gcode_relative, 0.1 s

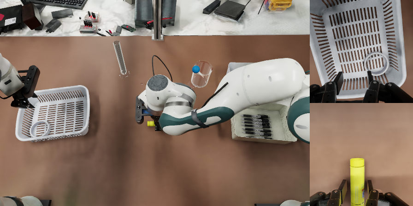R 398 5 15, 0 0 -100, 100 1 0, 41. L 429 541 175, 0 0 -100, -100 -1 0, 47. Camera 8 -1 937, 48 2 -88, 2 -100 -2

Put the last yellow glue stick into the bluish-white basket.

T1 G91 G1 X0.8 Y-0.6 Z0.5 A0.0 B0.0 C0.0 S0.1
T2 G91 G1 X0.0 Y0.0 Z0.0 A0.0 B0.0 C0.0 S47.8
